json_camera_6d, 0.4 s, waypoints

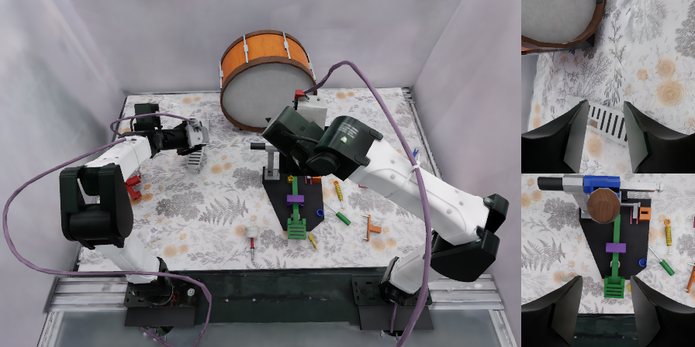R 90 -27 678, 0 -21 98, 100 1 1, 49. L -182 -110 910, 76 -15 63, 18 98 2, 37. Camera 853, -2 -51 -86
{"right": {"position": [0.090, -0.027, 0.678], "rotation": [0.014, -0.978, -0.208, 1.000, 0.013, 0.006], "gripper": 0.049}, "left": {"position": [-0.182, -0.110, 0.910], "rotation": [0.622, -0.099, -0.777, 0.182, 0.983, 0.021], "gripper": 0.037}}

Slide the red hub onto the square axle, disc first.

{"right": {"position": [0.094, -0.026, 0.675], "rotation": [0.019, -0.976, -0.215, 1.000, 0.023, -0.013], "gripper": 0.049}, "left": {"position": [-0.253, -0.101, 0.929], "rotation": [0.753, -0.260, -0.604, 0.272, 0.960, -0.074], "gripper": 0.038}}
